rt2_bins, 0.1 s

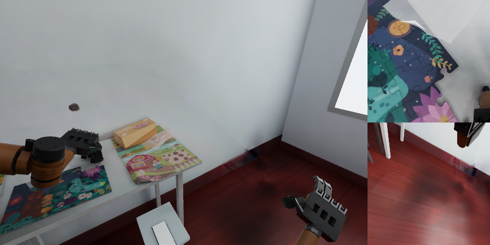R 668 -515 -141, 69 14 -71, -17 99 3, 150, tips -94 -46 167, -184 -206 115, -160 -231 111, -37 -90 42, -19 -109 34. L 791 463 9, 9 11 -99, 75 65 14, 29, tips -99 81 142, -91 107 141, -65 123 145, -37 91 42, -18 109 35. Base. Camera 83 1 524, 91 1 -42, 0 -100 -1

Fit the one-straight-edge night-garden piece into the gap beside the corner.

0 128 128 128 128 128 128 0 128 128 128 128 128 128 128 128 128 128 128 128 128 128 128 126 130 128 128 128 128 207 128 128 128 128 128 128 128 128 128 128 128 128 128 128 128 128 128 128
